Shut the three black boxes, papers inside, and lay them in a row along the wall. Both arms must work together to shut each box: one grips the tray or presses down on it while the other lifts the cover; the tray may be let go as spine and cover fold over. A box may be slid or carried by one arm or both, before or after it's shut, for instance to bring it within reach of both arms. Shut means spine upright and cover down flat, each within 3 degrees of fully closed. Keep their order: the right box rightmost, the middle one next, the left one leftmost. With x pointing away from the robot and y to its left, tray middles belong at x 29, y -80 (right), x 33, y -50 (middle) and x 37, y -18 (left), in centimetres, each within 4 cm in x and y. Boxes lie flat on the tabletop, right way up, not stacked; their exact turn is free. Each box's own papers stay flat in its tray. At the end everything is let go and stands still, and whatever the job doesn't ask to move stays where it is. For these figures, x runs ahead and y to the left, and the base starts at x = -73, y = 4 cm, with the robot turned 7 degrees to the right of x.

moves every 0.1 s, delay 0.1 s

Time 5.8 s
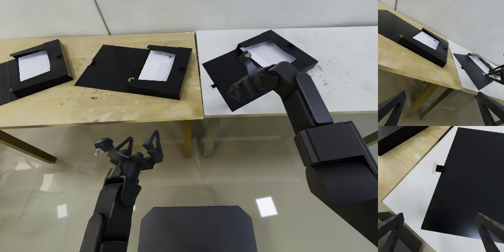C560 R547622363460579547576500564100e591591267 L466610306515518597588452495099e447600183

B518487495
B518487495
B518488496
B518488496
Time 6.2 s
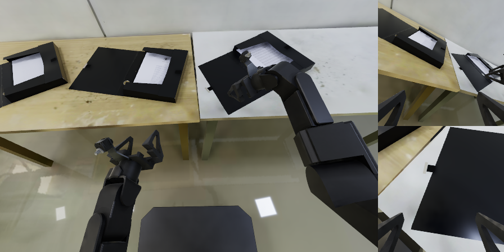C560 R548624364461579547577500564100e592593268 L467612307515518597588452495099e447602184

B518488496
B517488496
B517487496
B517487496
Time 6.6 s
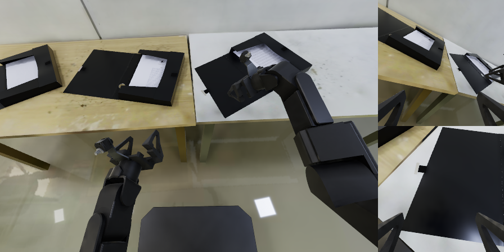C560 R545622364460579547576500564100e590592268 L465610307515518597588452495099e445600184

B517487495
B518488495
B518488495
B518488496
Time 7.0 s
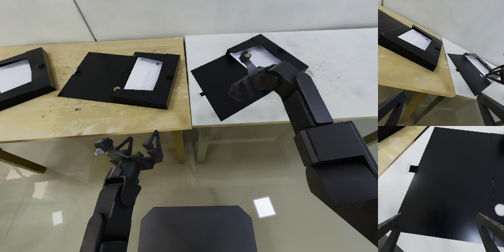C560 R545622366460579547576500565100e590592271 L465611310515518597588452496099e445601186

B518488496
B518487496
B518487496
B517487496
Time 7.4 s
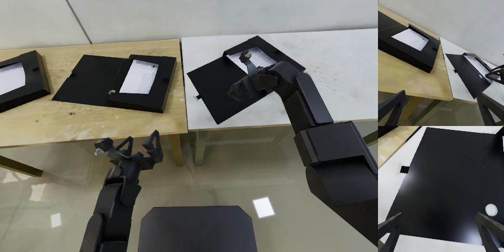C559 R548624370461579548577500564100e591594274 L466612315516518597588452494099e445602192

B517487496
B517488496
B517488496
B518488495
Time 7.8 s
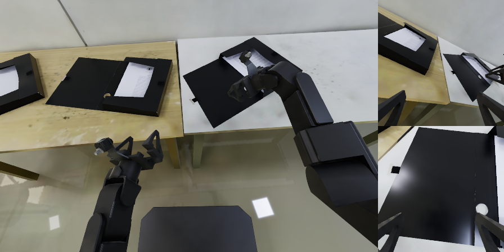C560 R547622366460579547576500565100e593591270 L467610308514518597588452496099e448600185

B518488495
B518488496
B518488496
B518488496
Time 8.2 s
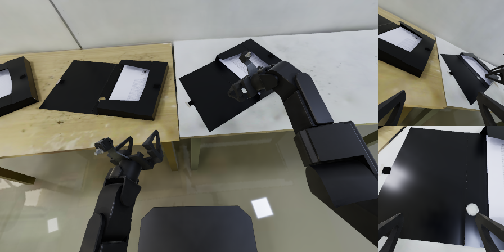C559 R546621365461579548577500564100e590591269 L465609309516518597588452495099e445599186

B517487496
B517487496
B517487496
B518488495
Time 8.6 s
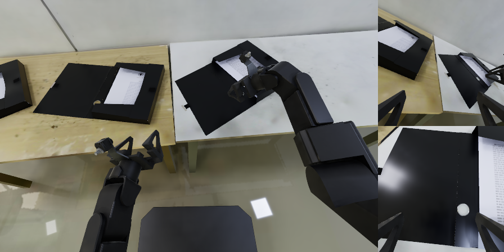C560 R547625368460579547576500564100e591595272 L466613311515518597588452495099e447604188

B518488495
B518488496
B518488496
B518487496
